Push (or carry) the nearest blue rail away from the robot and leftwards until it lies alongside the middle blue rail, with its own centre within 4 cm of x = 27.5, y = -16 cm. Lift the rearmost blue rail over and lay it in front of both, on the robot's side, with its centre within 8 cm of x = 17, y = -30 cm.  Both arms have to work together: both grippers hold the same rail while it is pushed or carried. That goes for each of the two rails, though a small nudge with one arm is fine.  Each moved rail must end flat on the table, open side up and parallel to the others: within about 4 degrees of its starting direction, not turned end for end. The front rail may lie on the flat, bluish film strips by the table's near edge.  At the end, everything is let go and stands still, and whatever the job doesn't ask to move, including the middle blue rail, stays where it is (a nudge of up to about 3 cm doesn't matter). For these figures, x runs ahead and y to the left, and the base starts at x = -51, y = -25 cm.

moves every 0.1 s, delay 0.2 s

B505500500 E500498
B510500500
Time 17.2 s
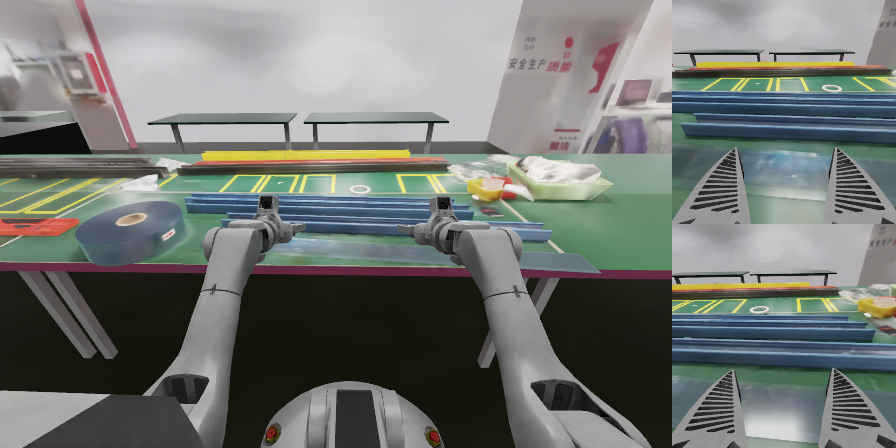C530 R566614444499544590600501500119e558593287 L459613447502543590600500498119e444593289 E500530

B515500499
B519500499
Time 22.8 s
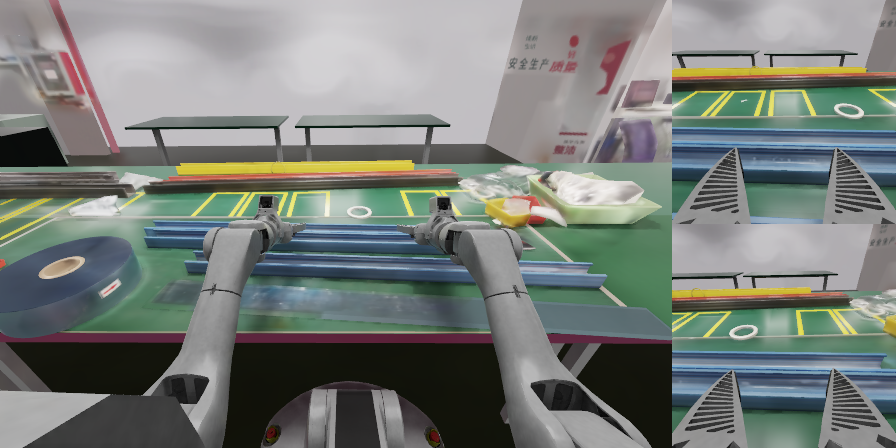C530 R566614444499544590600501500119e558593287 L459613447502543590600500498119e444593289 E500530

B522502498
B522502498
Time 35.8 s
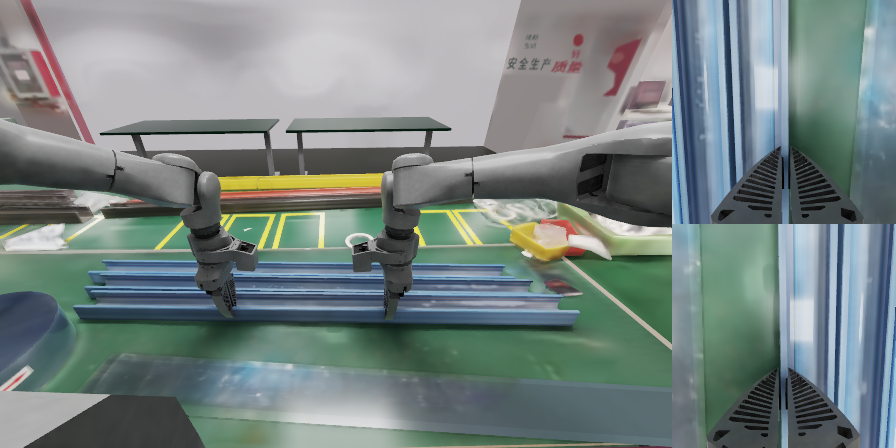C530 R534639373501600500503500600007e593538325 L433639375500600500498500400007e406503312 E500530

hold
hold
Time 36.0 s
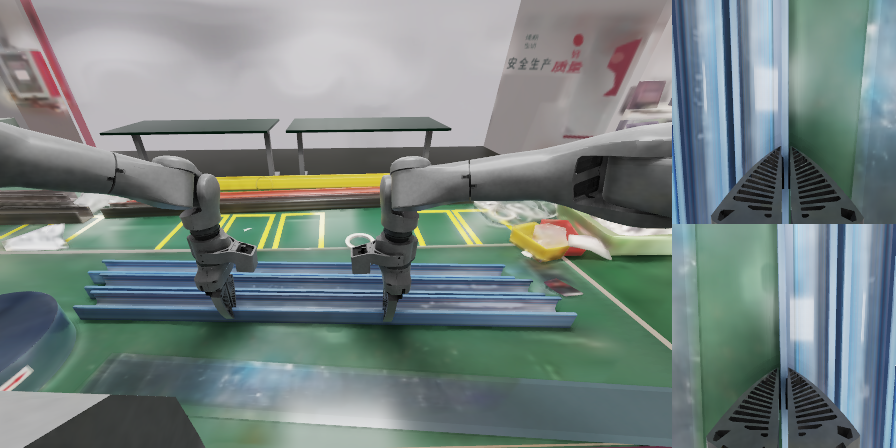C530 R533640373501600501503499600007e592538325 L433640375500600500498500400007e406503312 E500530

hold
hold
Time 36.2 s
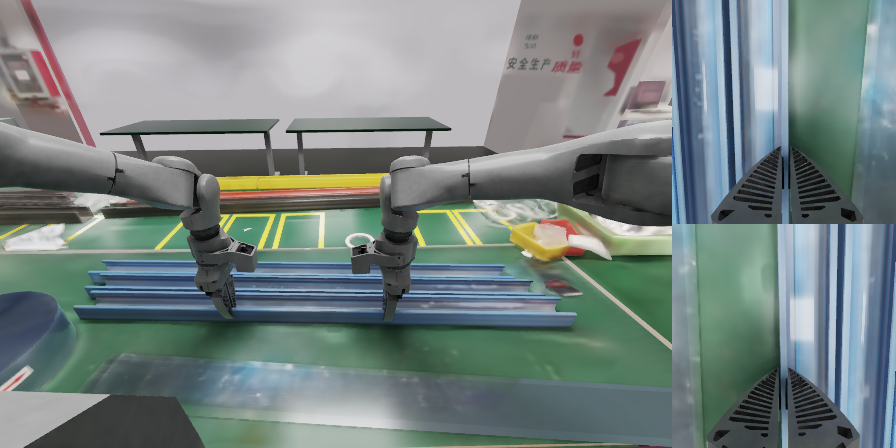C530 R533640373501600500503500600007e592538325 L433640375500600500498500400007e406503313 E500530

R500501499500500500532 L500501499500500500532
R500500499500500500532 L500501499500500500532
R501500499500500500524 L500500500500500500524
hold
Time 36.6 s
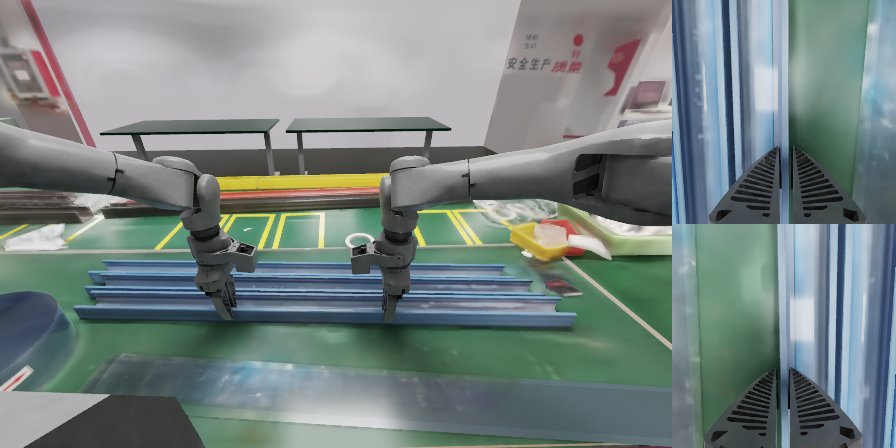C530 R533640374501600501503499600024e592538325 L433640375500600500498500400024e406503313 E500530

hold
hold
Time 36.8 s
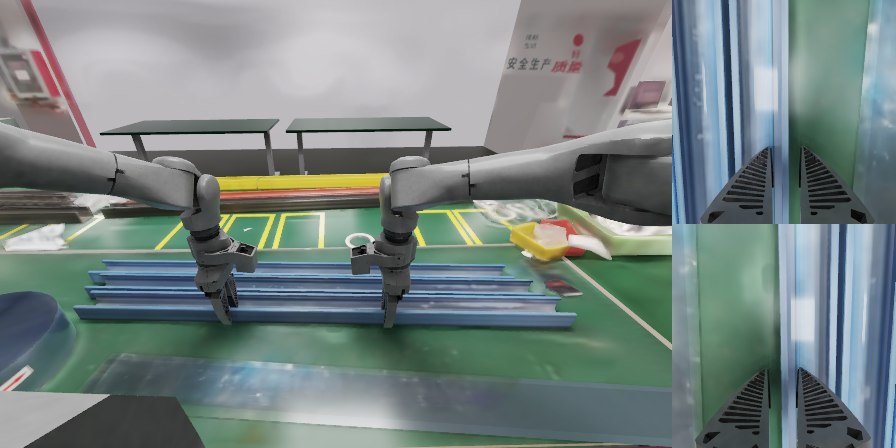C530 R533640373501600501503499600037e592538325 L433640375500600500498500400037e406503313 E500530

hold
R500494500 L500494500
R500487500 L500487500
R501471501 L499471501
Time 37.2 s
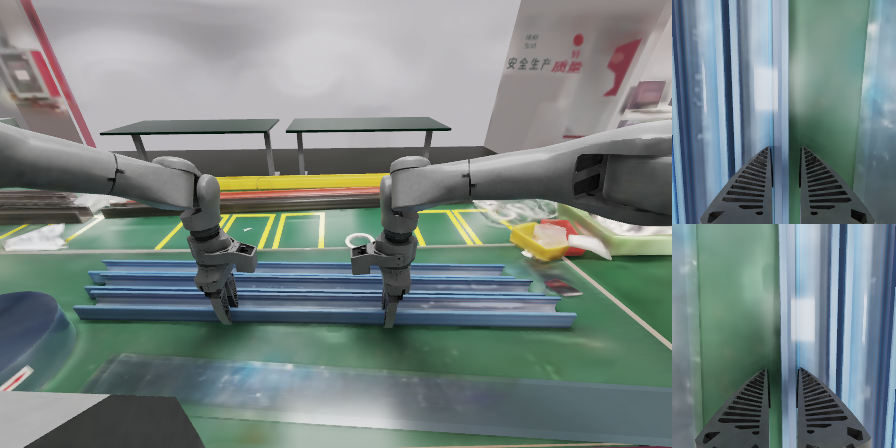C530 R533640373501600501503499600037e592537325 L433640375500600500498500400037e406503312 E500530

R501458502 L498459501
R500460514502500500500 L497460514503499501500
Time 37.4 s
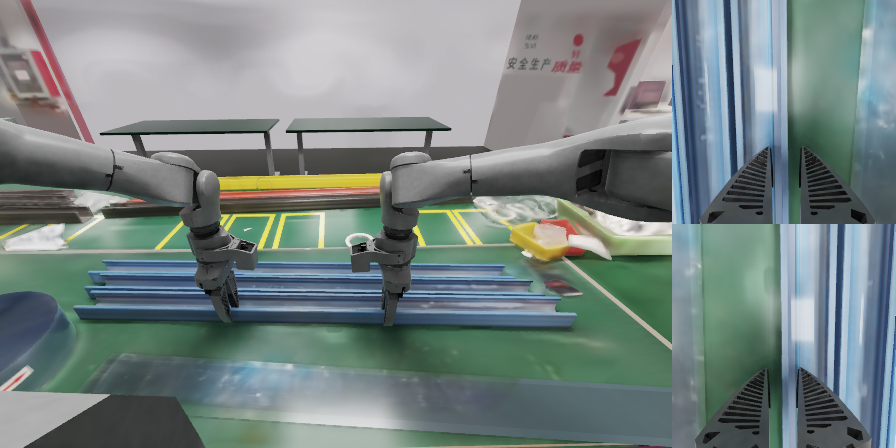C530 R533637373501600500502500600037e593535326 L434637375500600500497500400037e406502311 E500530

R498466525504500500500 L496467524505499501500
R496481542508500500500e489482505 L495481542507499500500
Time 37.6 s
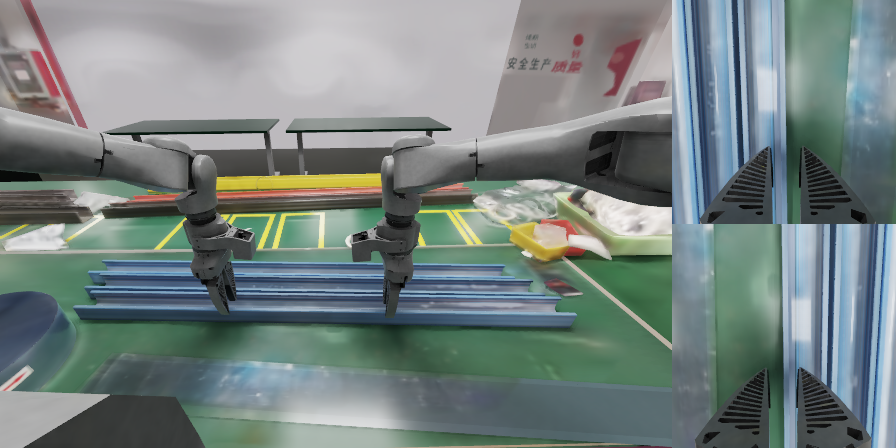C530 R533629373501600500503500600037e593531326 L434629375500600500497500400037e405498310 E500530

R495493556510500500500e483492506 L495493556509500500500
R493497565511500500500 L495501563510501500500
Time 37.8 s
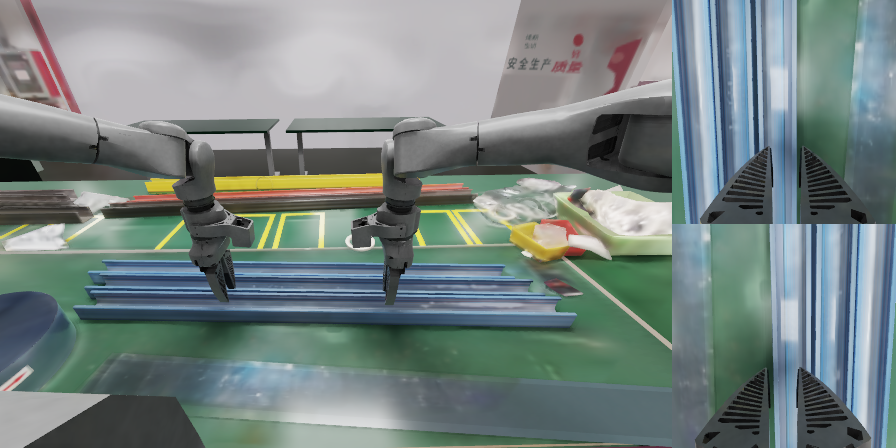C530 R533624379501600503503497600037e592527327 L433624381500600504498504400037e406496309 E500530

R493499568512500500500 L495504565510501500500
R494504557509500500500 L495504558509500500500
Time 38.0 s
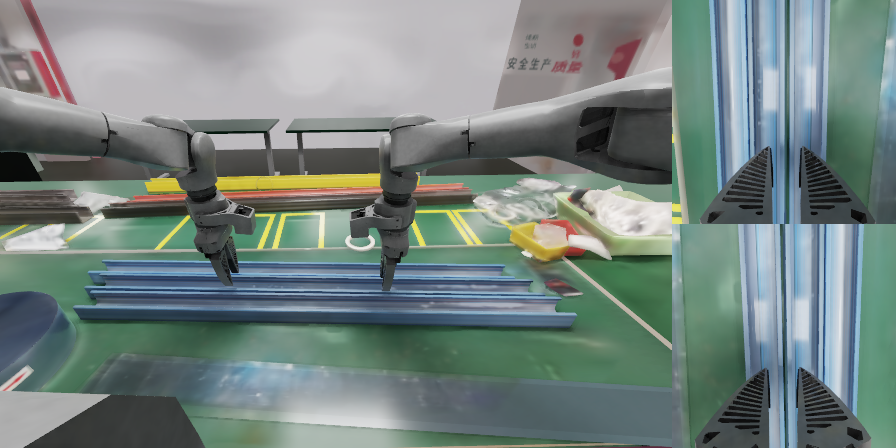C530 R532622391501599511503489599037e588526328 L432622394500599511498511401037e409497312 E500530

R495505547507499500500 L497505549508500500500
R496505531505499500500 L498504533505500500500
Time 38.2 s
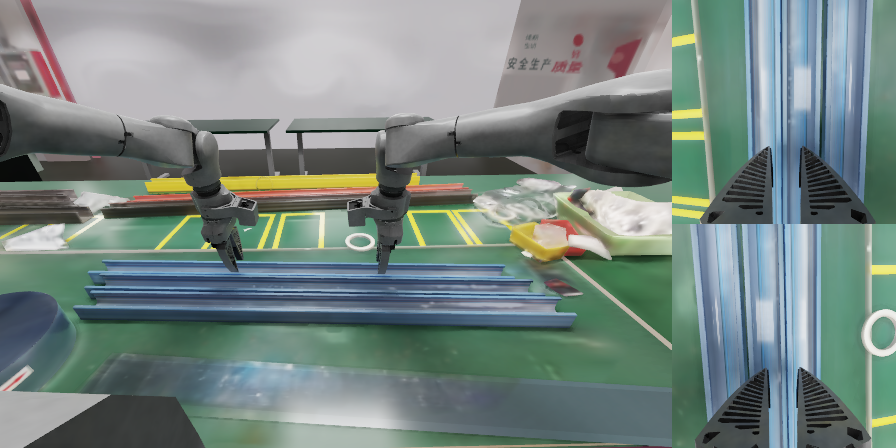C530 R531621405501598519504481598037e583527329 L431622407500598519498519402037e413500317 E500530

R497504519503500500500 L499503520503501501500
R498503508 L500502510
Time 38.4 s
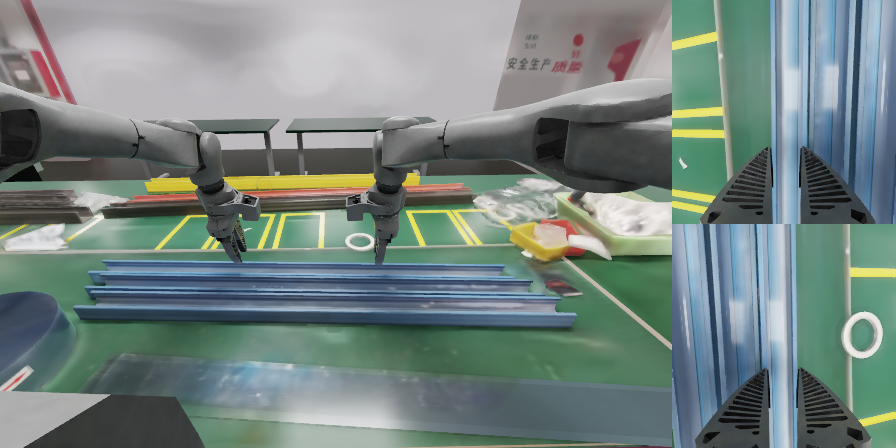C530 R531622414501597524504476597037e579529330 L430623416501597524498524403037e416502320 E500530

R498503502 L501500504
R499502500
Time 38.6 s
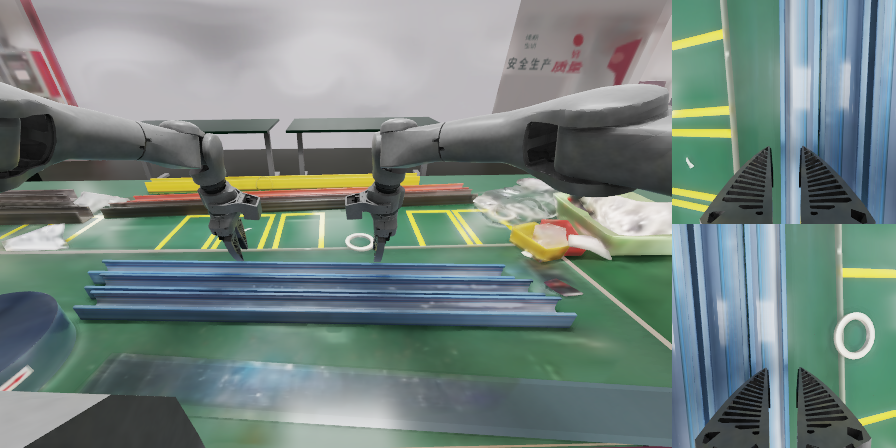C530 R531622417501597526504474597037e577530330 L430623419500597525497525403037e418503321 E500530

hold
hold
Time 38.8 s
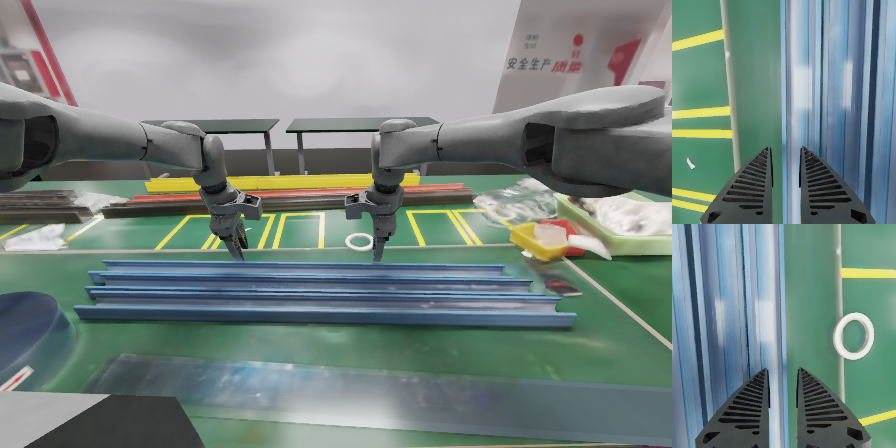C530 R530622418501597526504474597037e577530330 L430623420500597526497526403037e418504321 E500530

hold
hold
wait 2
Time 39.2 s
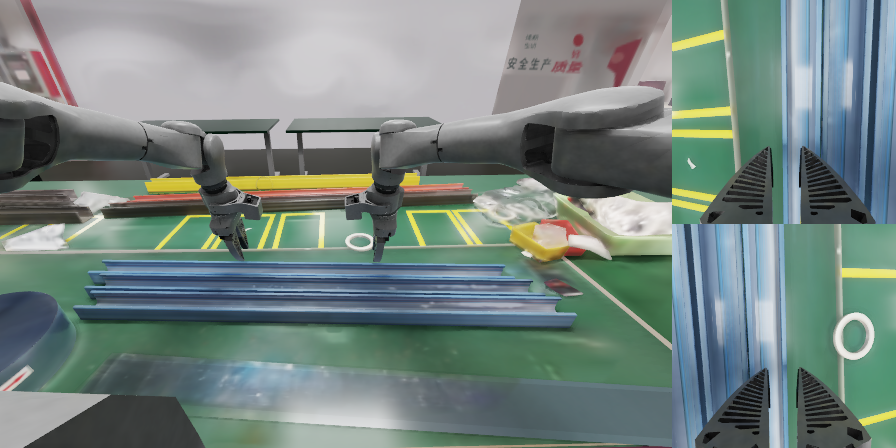C530 R530622418501597526504474597037e577531330 L430623420500597526497526403037e418504321 E500530

hold
R499506502 L500506502
R499511504 L500511504
R499522506 L500522506
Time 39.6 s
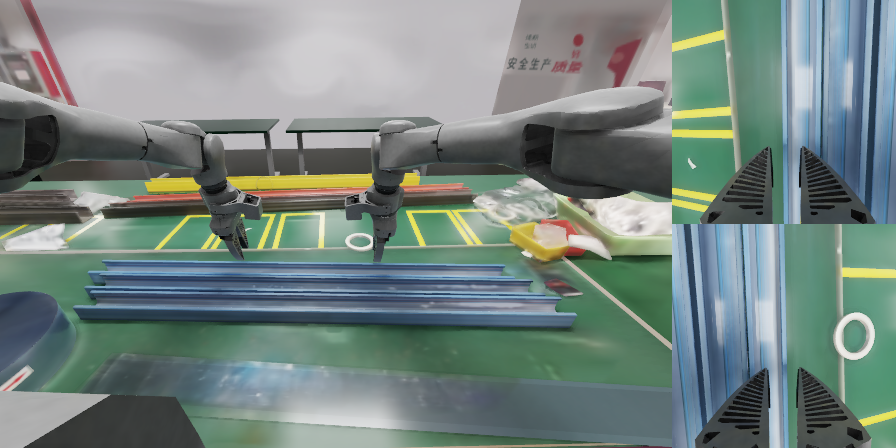C530 R531623418501597526504474597037e576531330 L430623420500597526497526403037e419504322 E500530

R499530508 L500531508
R499532507 L501533506
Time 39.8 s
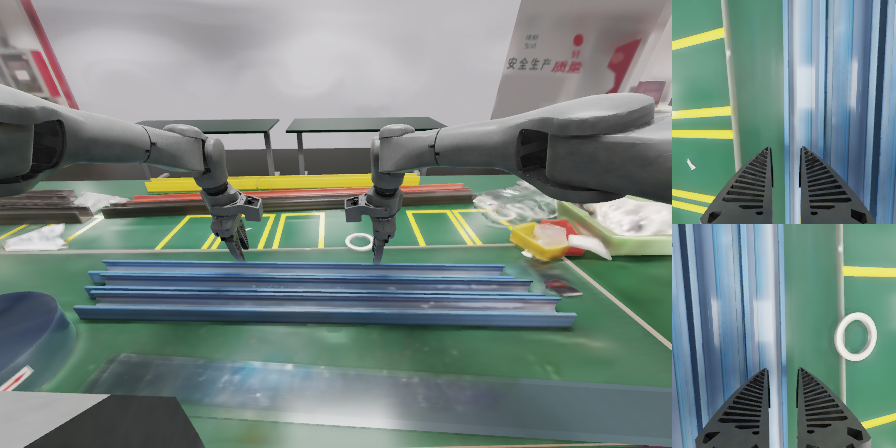C530 R530626419501597526504474597037e575533330 L430626422500596526497526404037e420506323 E500530

R499529505 L501531504
R500523504 L502524503
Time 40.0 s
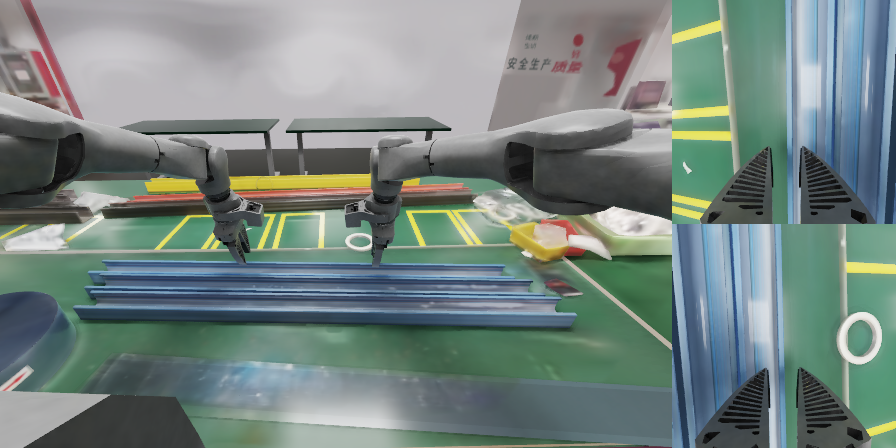C530 R530631421501597526504474596037e572537330 L429631424500596527497527404037e423510325 E500530

R500519502 L502519501
R500511501500500499476 L502511500499499499477
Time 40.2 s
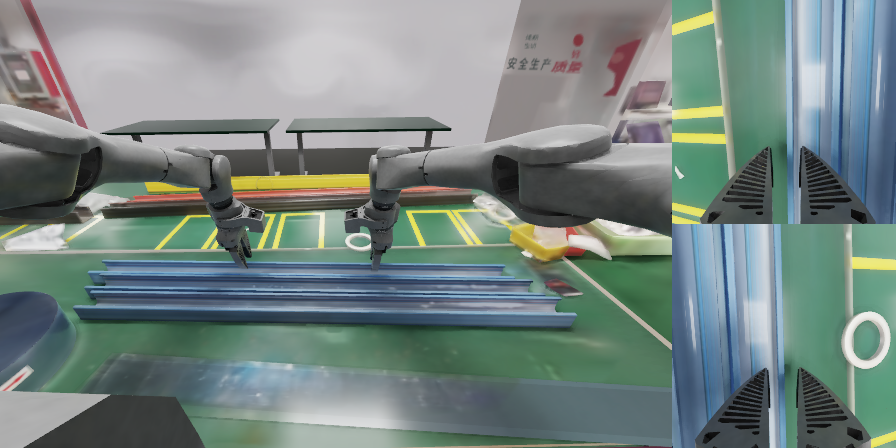C530 R530636422500597526504474597037e569540329 L429637425499596526497526404037e425514327 E500530

R501505500500500499476 L502505499500499499477
R501501500500500499490 L502502499500500499490
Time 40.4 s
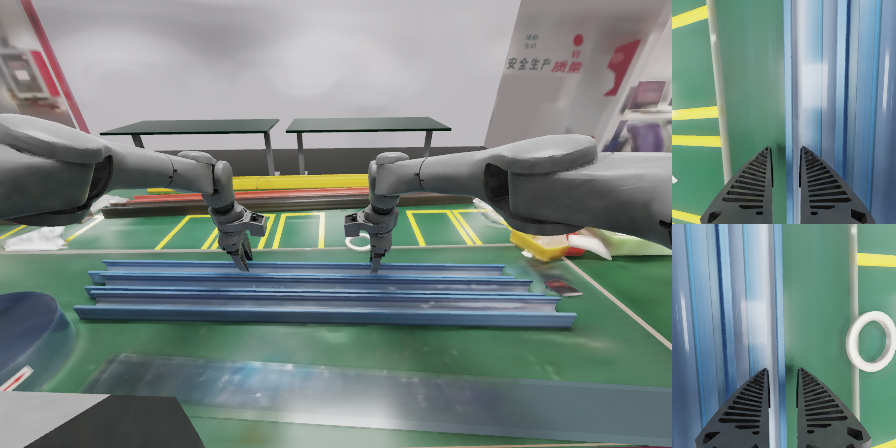C530 R530639423501597526504474597030e567542328 L429640426499596526497526404031e427516328 E500530

L502501499
L501501498
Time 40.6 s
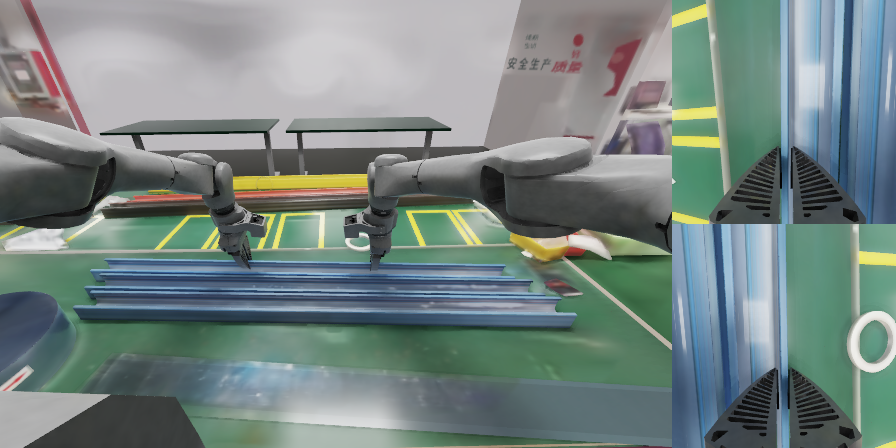C530 R530639423501597526504474596013e566543328 L430640426500596526497526404013e427517328 E500530

R502501499 L500501498
R501499499500499500493 L501499499499500500493
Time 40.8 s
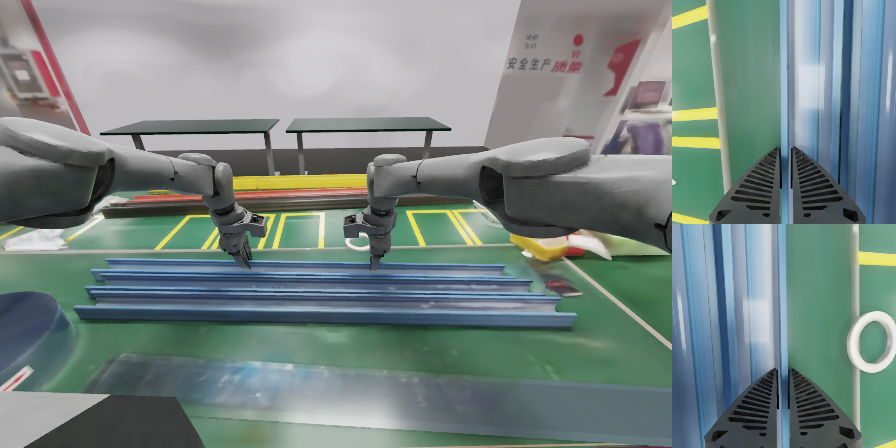C530 R530639423501597526504474596013e566543328 L430640426500596527497527404013e427517328 E500530

R501497499500500500493 L500497499499500500493
R501495500500500500488 L500496500500500500488
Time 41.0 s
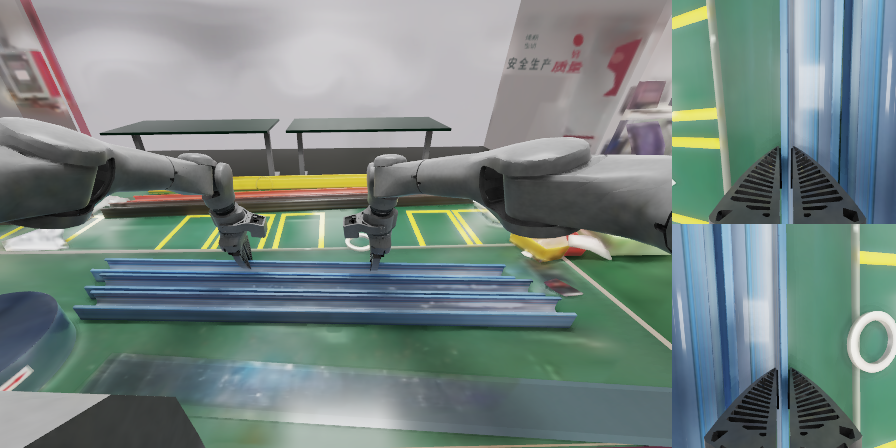C530 R530640423501597526503474596013e566543328 L430640426500596526497526404013e427517328 E500530

R501494500500500500488 L500494500500500500489
R501491501500501500489 L500491501500500500489
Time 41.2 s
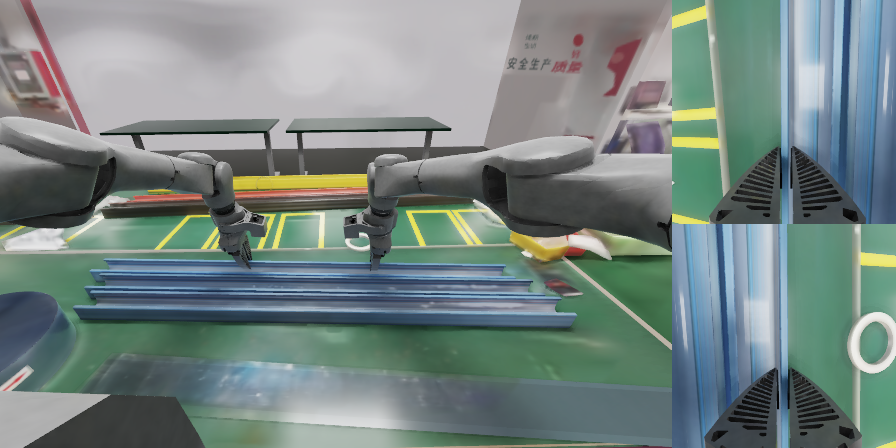C530 R530639423501597526503474596012e567542328 L430640425500597526497526403012e428516328 E500530

R501488501 L500488501
R500481501500500500491 L499481501501500500492
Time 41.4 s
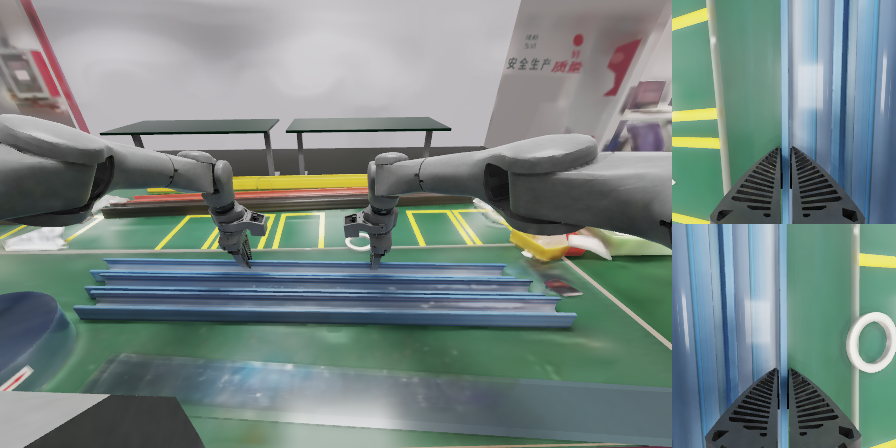C530 R530638423501597526503474597010e567542329 L430639425500597525497525403010e427516328 E500530

R500474500500500500493 L499475501501500500494
R500467501501500500494 L499469502501500500494
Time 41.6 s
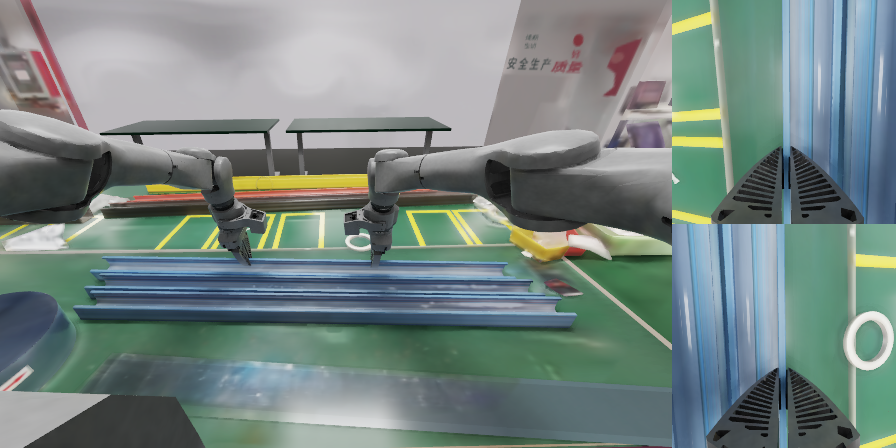C530 R530637423501597526503474597007e567541329 L430637425500597525497525403007e427515327 E500530

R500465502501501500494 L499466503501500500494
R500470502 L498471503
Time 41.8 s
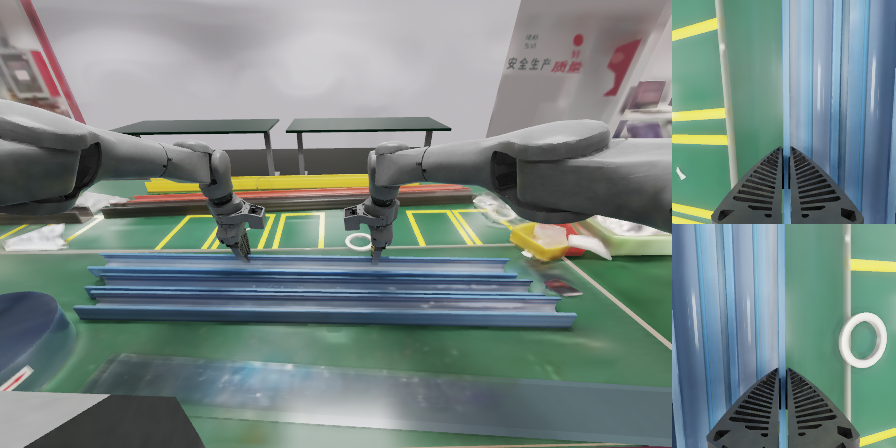C530 R530631422501597526502474597007e569537329 L430632425501597525497525403007e425511326 E500530

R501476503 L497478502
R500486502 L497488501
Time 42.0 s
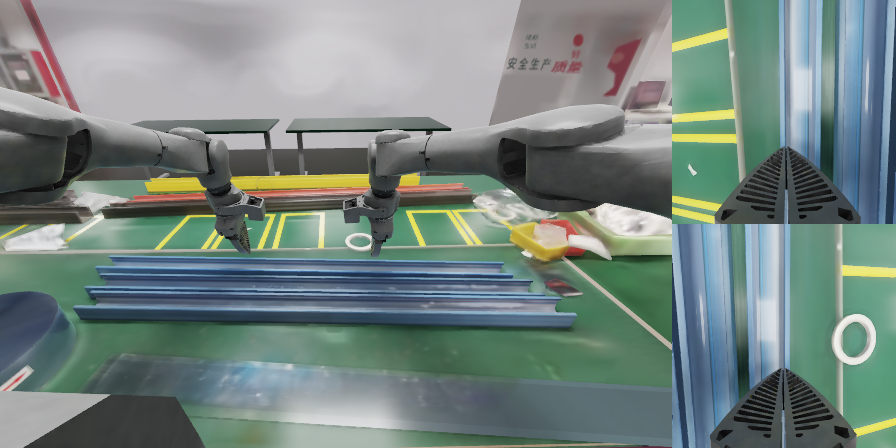C530 R530627422501597526502474597000e570535330 L431627425501597526496526403000e424508325 E500530

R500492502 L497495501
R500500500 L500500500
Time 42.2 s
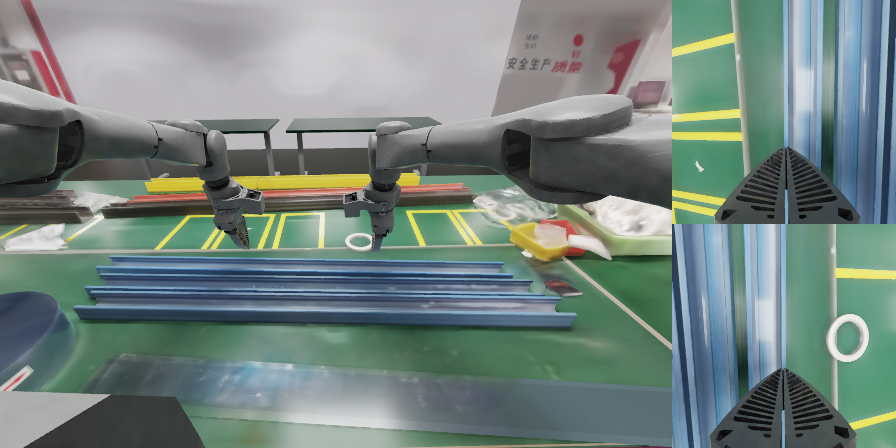C530 R530622423502597526503474596000e571532330 L431622425501596526497526404000e423506325 E500530

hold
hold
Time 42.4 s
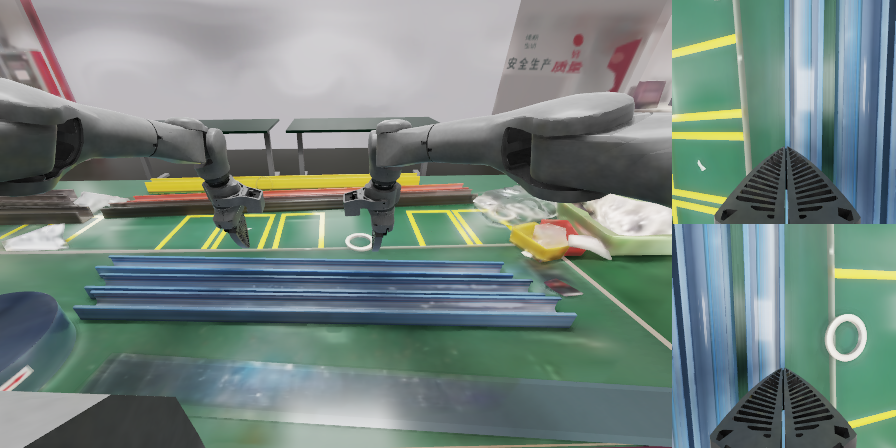C530 R530622423502596526503474596000e571532330 L431621426501596526497526404000e423505324 E500530

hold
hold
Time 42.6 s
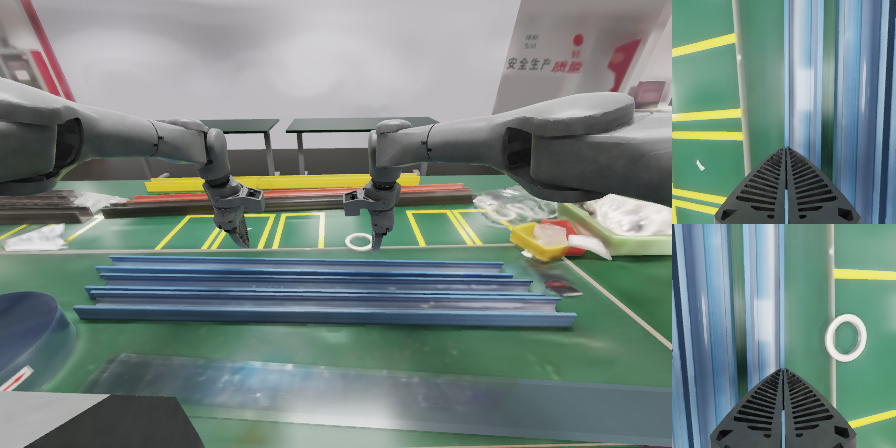C530 R530622423502596526503474596000e571532330 L431622425501597526497526404000e423505324 E500530

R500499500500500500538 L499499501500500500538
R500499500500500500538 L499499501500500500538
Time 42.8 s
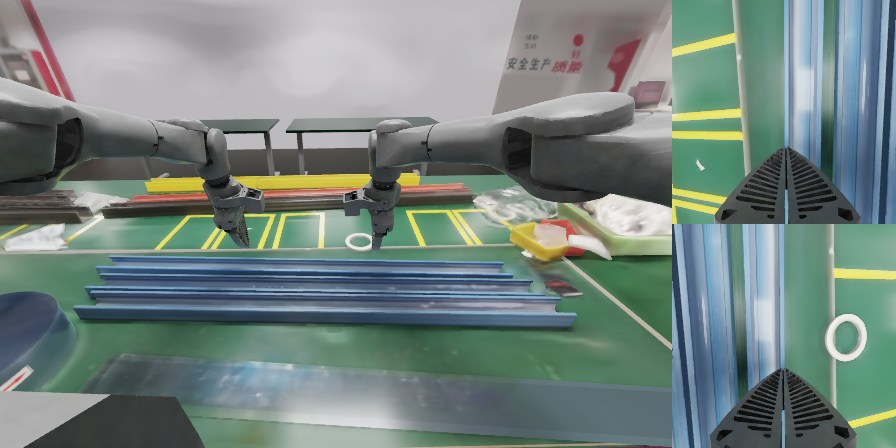C530 R530622423502596526503474596000e571532330 L431622425501597526497526404000e423505324 E500530

R500499500500500500526 L500500500500501500526
R500499500500500500505 L501500499500501499505
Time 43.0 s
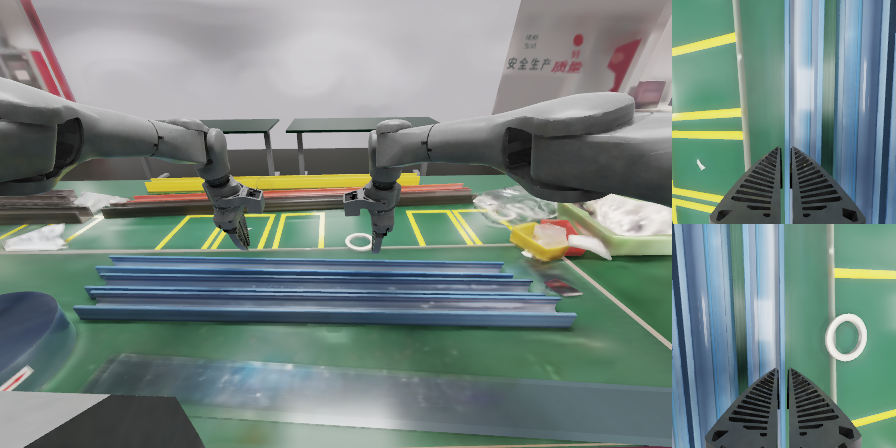C530 R530622423502596526503474596022e571532330 L431621426501596526497526404022e423505324 E500530

hold
hold
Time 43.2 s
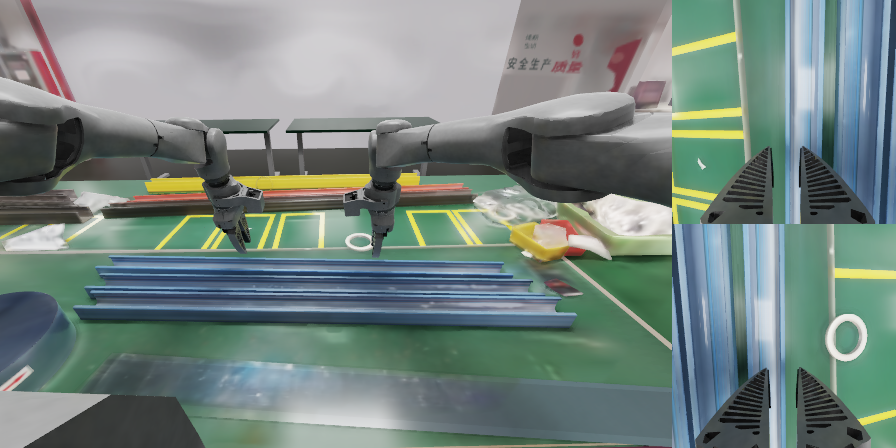C530 R530622422502596526503474596036e571532330 L431621426501596526497526404036e423505324 E500530

hold
R500505501 L501506501
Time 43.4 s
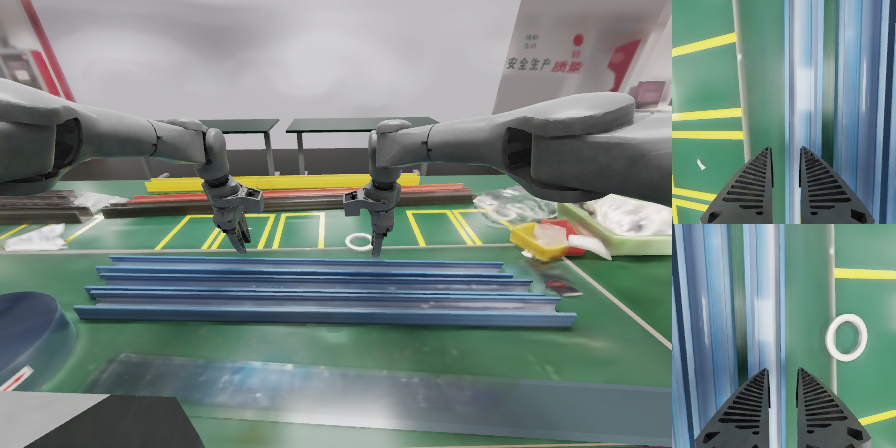C530 R530622422502597526503474596037e571532330 L431621425501596526497526404037e423505324 E500530

R500510503502500500500 L500512503502500500500
R499522504503500500500 L500525506503500501500
R499533504502500501500 L499535506503500501500
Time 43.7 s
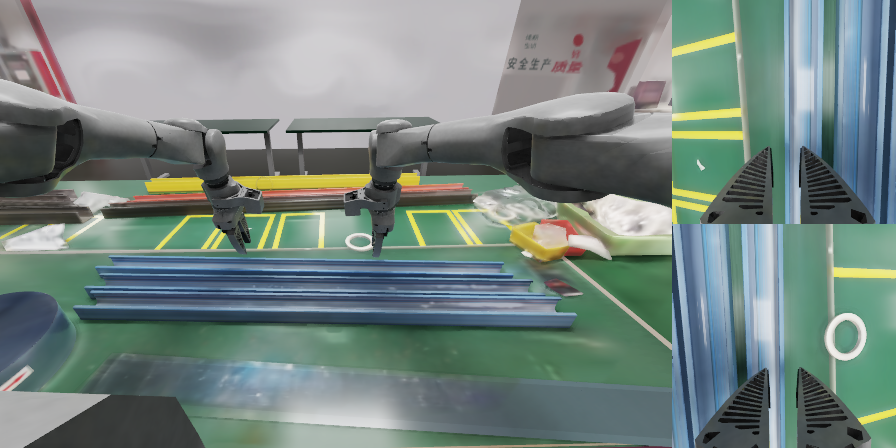C530 R530622423502596527503473596037e571532330 L431622426502596527496527404037e423506325 E500530

R499534505 L498536506
R497531505 L499532506
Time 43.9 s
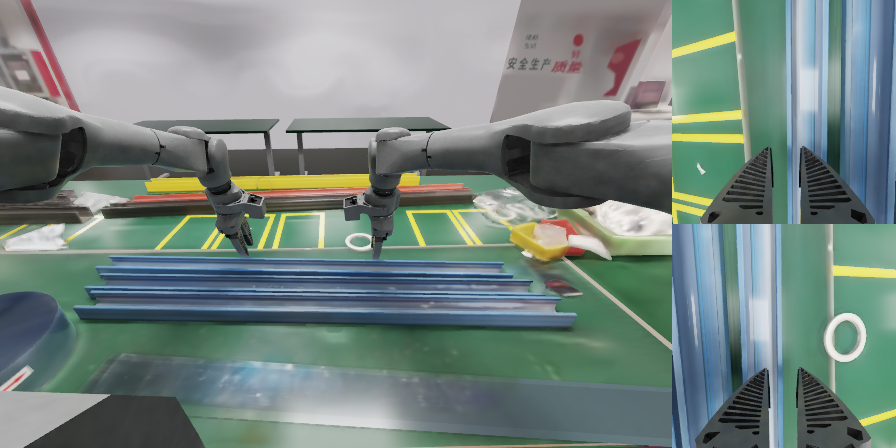C530 R531627425502596529503471596037e571535330 L431627428501596529496529405037e423509325 E500530

R496525505 L501525506
R496520503 L501520504
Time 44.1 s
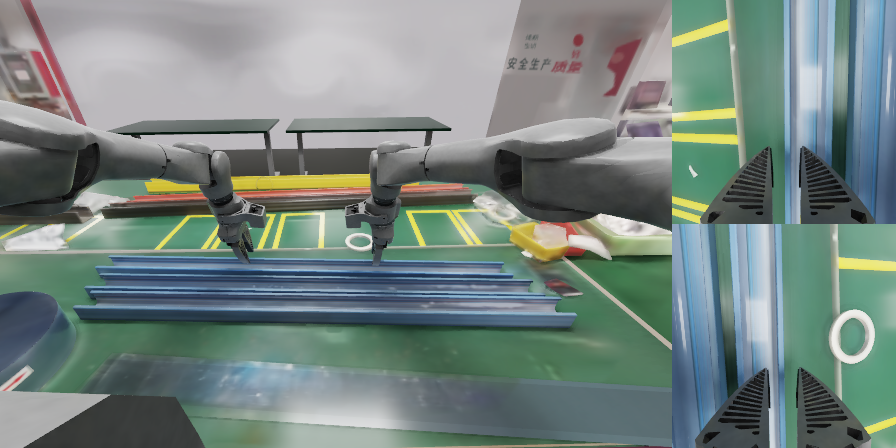C530 R531633426502595530504470595037e569539329 L430634429501595530497530405037e425513327 E500530

R497512501500500500478 L502511502500500500478
R497506499500500500478 L502505501500500500478
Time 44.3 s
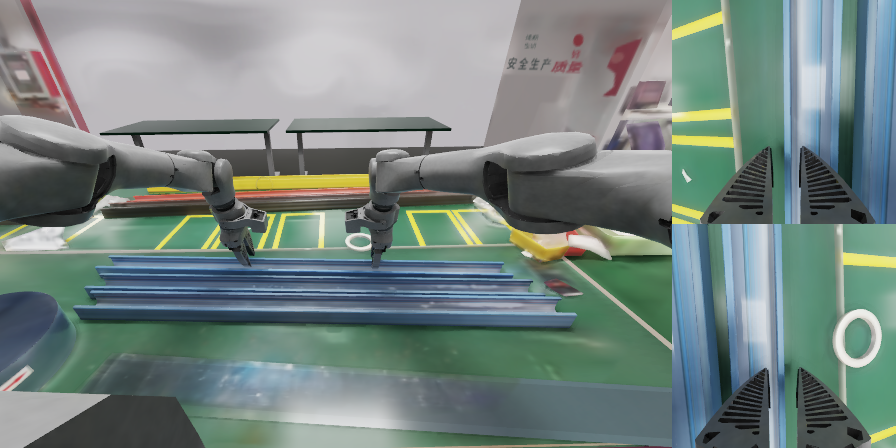C530 R531637427501595530504470595037e566542328 L430638430501595530496530405037e428517328 E500530

R498502500500499500491 L501501501500500500491
R499502500
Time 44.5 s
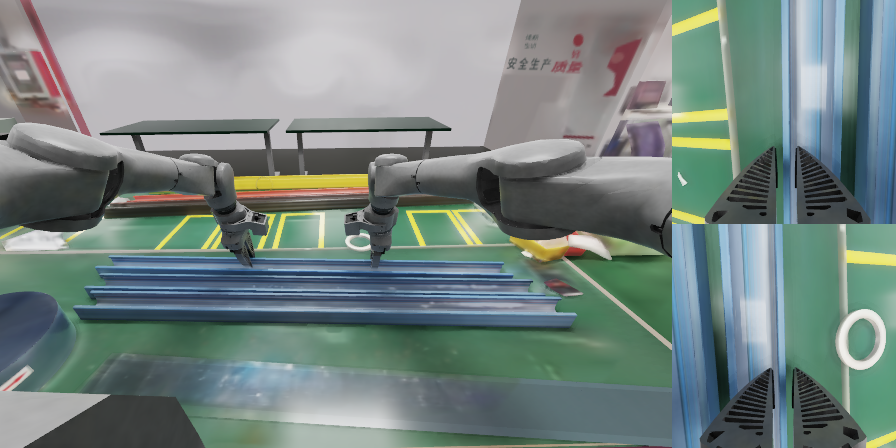C530 R530639427501596530504470595019e564543328 L430640430500595530496530405019e430518329 E500530

R499502500
R499502499
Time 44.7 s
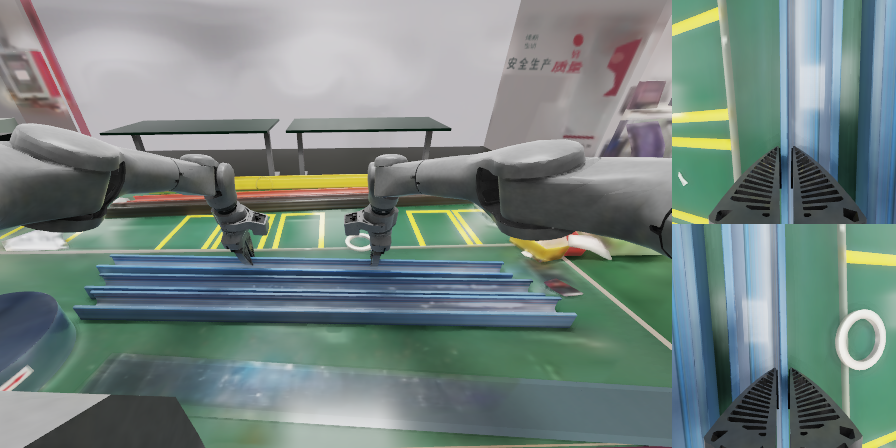C530 R530639427501595530505470595014e564543328 L430640431500595530496530405014e430518329 E500530

R498501499
R499499500500500500492 L501499500500500500492
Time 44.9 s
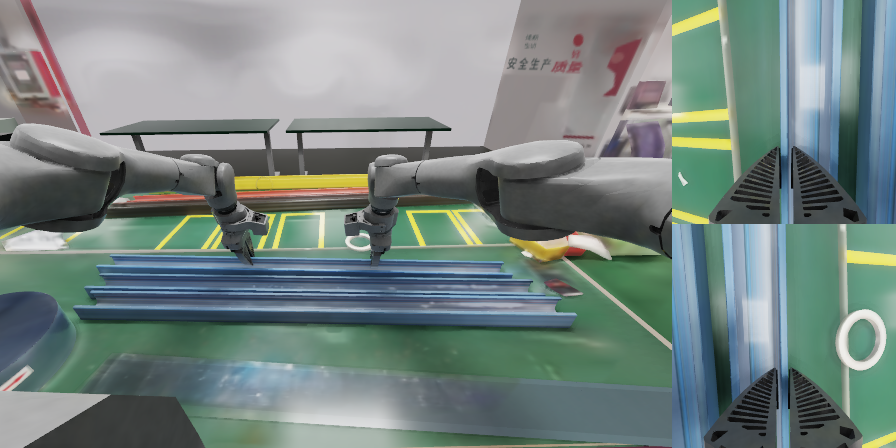C530 R530639427501595530504470595014e564544328 L430640431500595530496530405014e430518329 E500530

R499497500500500500492 L501497500500500500492
R499495500500500500488 L500495500500500500487
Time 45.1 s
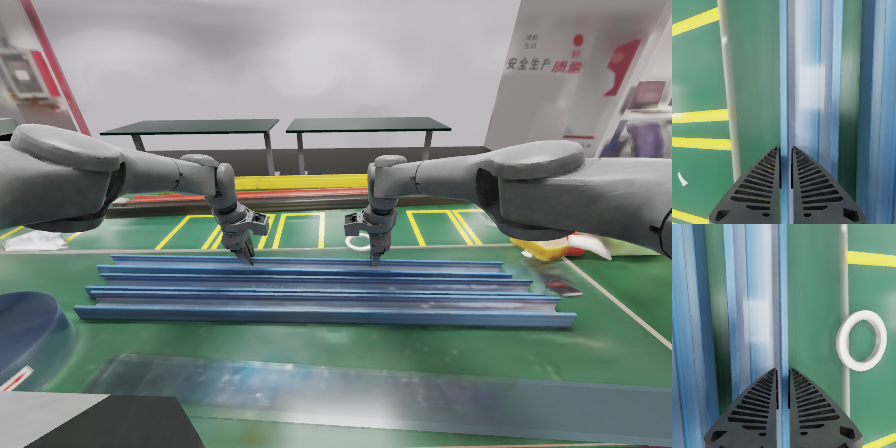C530 R530639427501595530504470595014e564544328 L430640431500595530496530405014e430518329 E500530

R500492500500500500488 L500492500500500500488
R499490500500500500488 L500489501500500500488
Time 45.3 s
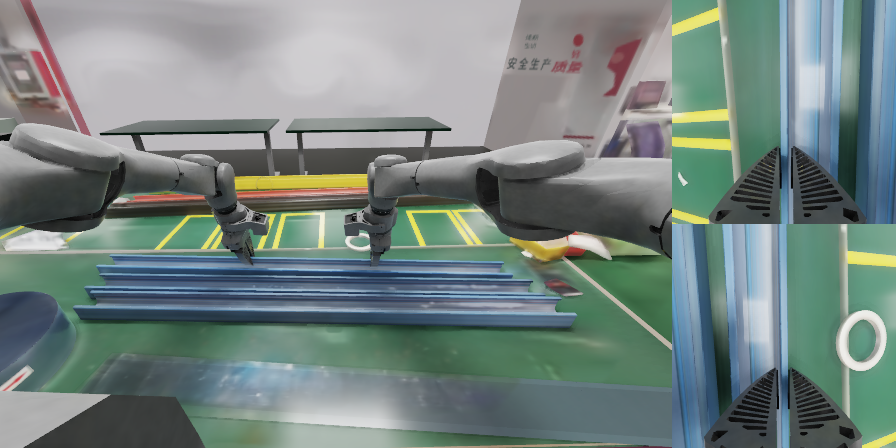C530 R530639427501595530504470595013e564544328 L430640431500595530496530405014e430518329 E500530

R499488500500500500490 L500487501500500500490
R499480501500500500491 L500481501500500500491
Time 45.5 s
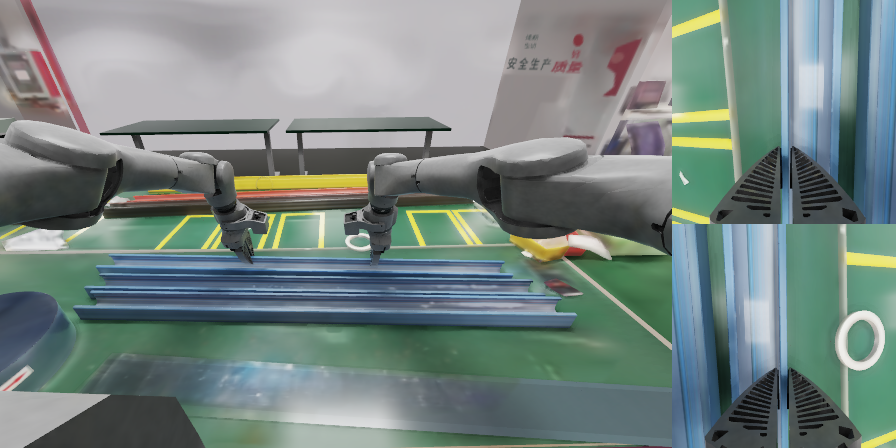C530 R530638427502596530504470595010e565543328 L430638430500595530496530405011e429517329 E500530

R499474501500500500493 L500475501501500500493
R499468502501500500494 L499468502501500500494e488484493
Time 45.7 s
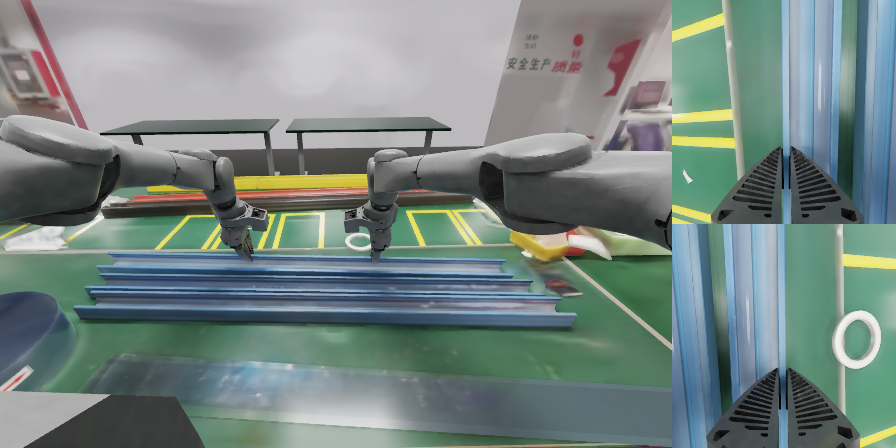C530 R530635427502596529504471595007e566541329 L431636430501596529496529404007e429516328 E500530

R499465502501500501494 L499465502500500500494
R500469502 L500472501
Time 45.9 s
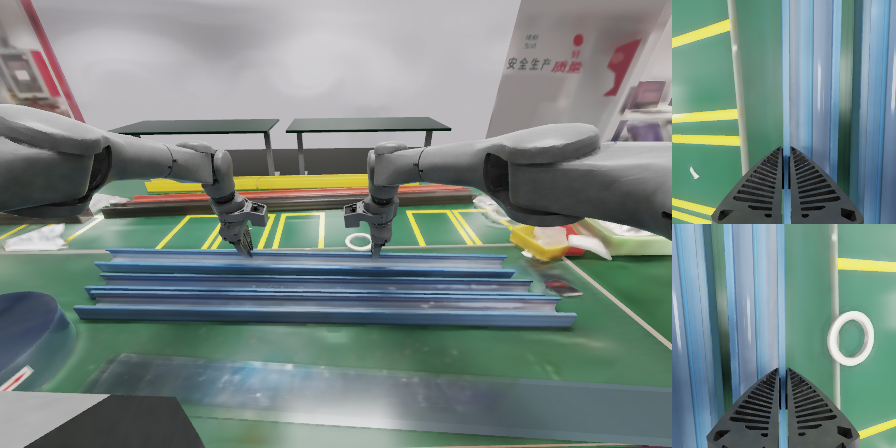C530 R530631427502596529504471596007e567538329 L431631430500596530496530405007e427513327 E500530

R499475502 L500478502
R499485502 L499487502
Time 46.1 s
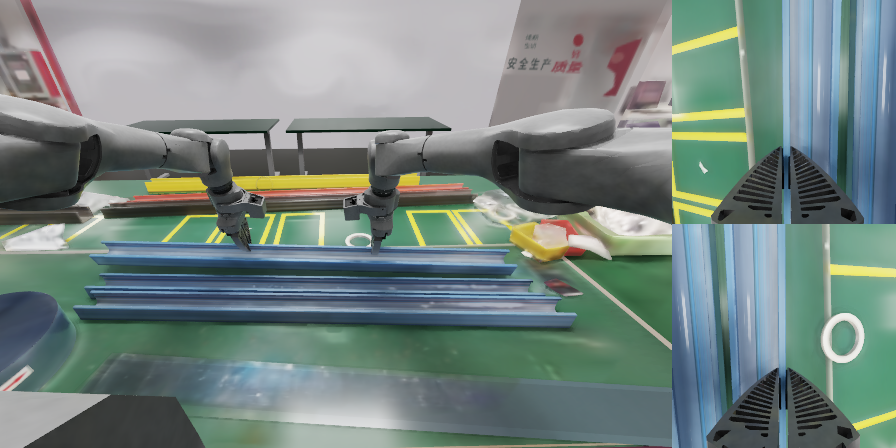C530 R530626427502596530503470595007e568536330 L431626430501596529496529404007e425510326 E500530

R498492502 L499494502
R498495501 L499498501
